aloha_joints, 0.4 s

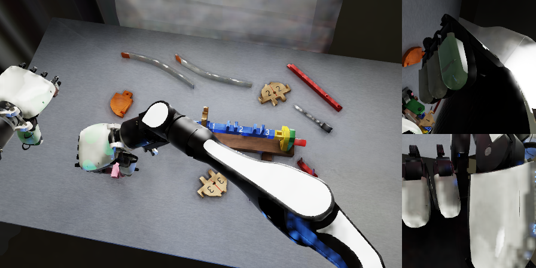R joints -19 -133 118 -111 44 21, 340 247 28, -51 -1 -86, 1 -100 1, 14, tips 39 93 67, 42 56 74, 24 77 -1, 40 74 -13, 55 71 -26. L joints 85 -31 56 146 55 -111, 429 414 118, 18 -4 -98, 98 -11 18, 89, tips 13 -131 84, 17 -18 93, 15 -74 14, 32 -73 3, 49 -72 -7. Camera 152 16 750, 40 6 -92, 14 -99 0
[1.482, -0.533, 0.971, 2.544, 0.959, -1.943, 0.94, 0.013, -0.131, 0.084, 0.017, -0.018, 0.093, 0.015, -0.074, 0.014, 0.032, -0.073, 0.003, 0.049, -0.072, -0.007, -0.323, -2.325, 2.063, -1.936, 0.770, 0.374, 0.15, 0.039, 0.093, 0.067, 0.042, 0.056, 0.074, 0.024, 0.077, -0.001, 0.040, 0.074, -0.013, 0.055, 0.071, -0.026]

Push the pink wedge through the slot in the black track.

[1.482, -0.533, 0.971, 2.544, 0.959, -1.943, 1.00, 0.013, -0.131, 0.084, 0.017, -0.019, 0.093, 0.015, -0.074, 0.013, 0.032, -0.073, 0.003, 0.049, -0.072, -0.007, -0.309, -2.310, 2.045, -1.935, 0.763, 0.381, 0.00, 0.039, 0.093, 0.067, 0.042, 0.056, 0.074, 0.024, 0.077, -0.001, 0.040, 0.074, -0.013, 0.055, 0.071, -0.026]
